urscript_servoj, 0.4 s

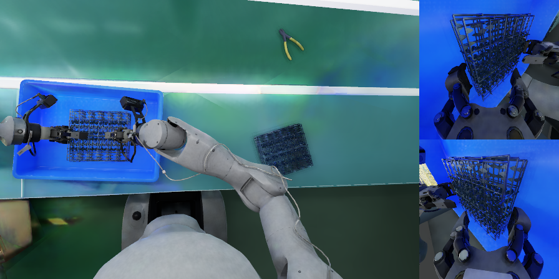R joints -45 -85 21 -77 12 40 33, 335 200 48, 3 70 -71, -4 -71 -70, 87. L joints 60 -29 -48 -73 -22 -18 -72, 338 328 50, -3 -70 -71, -3 -71 70, 88. Camera 295 -2 838, 3 -14 -99, -1 -99 14
servoj([-0.7820, -1.4877, 0.3742, -1.3423, 0.2125, 0.7066, 0.5774]) # right
rq_move(71) # right
servoj([1.0478, -0.5009, -0.8303, -1.2668, -0.3805, -0.3187, -1.2578]) # left
rq_move(69) # left

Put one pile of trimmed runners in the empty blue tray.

servoj([-0.7866, -1.4815, 0.3704, -1.3387, 0.2091, 0.6875, 0.5742]) # right
rq_move(77) # right
servoj([1.0239, -0.5018, -0.7904, -1.2400, -0.3952, -0.3425, -1.2535]) # left
rq_move(74) # left
